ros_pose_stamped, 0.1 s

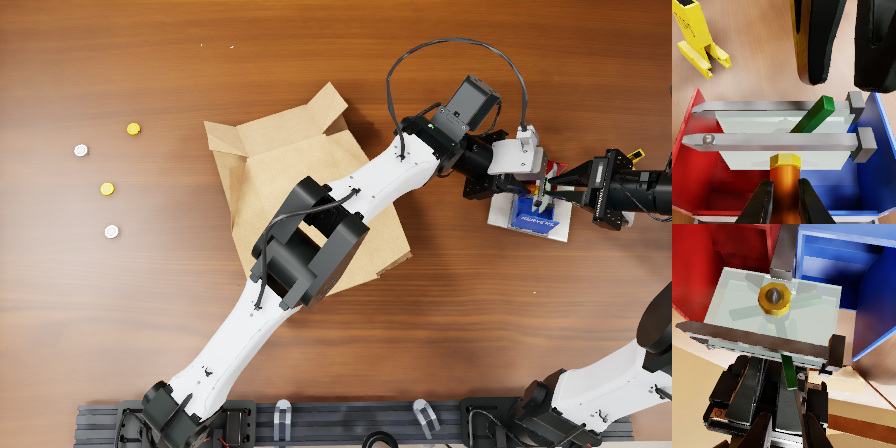R 329 -296 114, 31 66 -68, -95 25 -18, 17. L 355 -267 56, -22 -84 -50, -96 26 -1, 14. Camera 29 37 896, 30 -1 -95, -1 -100 0
right_pose: {position: {x: 0.3288, y: -0.2957, z: 0.1135}, orientation: {x: -0.588, y: 0.703, z: 0.171, w: 0.361}}
right_gripper: {position: 0.0165}
left_pose: {position: {x: 0.3551, y: -0.2671, z: 0.0564}, orientation: {x: 0.523, y: -0.689, z: 0.308, w: 0.396}}
left_gripper: {position: 0.0139}

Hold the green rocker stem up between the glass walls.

right_pose: {position: {x: 0.3366, y: -0.3274, z: 0.1492}, orientation: {x: -0.588, y: 0.708, z: 0.126, w: 0.371}}
right_gripper: {position: 0.0170}
left_pose: {position: {x: 0.3552, y: -0.2671, z: 0.0564}, orientation: {x: 0.523, y: -0.689, z: 0.308, w: 0.396}}
left_gripper: {position: 0.0121}
